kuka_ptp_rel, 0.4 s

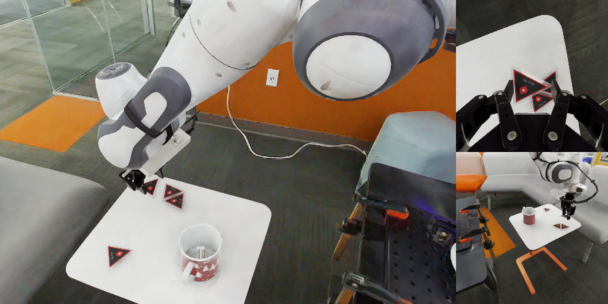R joints 13 73 -21 -72 16 140 4, 710 -54 58, -2 -15 -99, -21 -97 15, 61. Camera 312 412 632, 29 -73 -61, -91 -40 5

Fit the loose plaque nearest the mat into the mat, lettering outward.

PTP_REL {A1 -0.60, A2 2.48, A3 0.30, A4 2.39, A5 -0.19, A6 0.25, A7 -0.75}
GRIP(21.0)
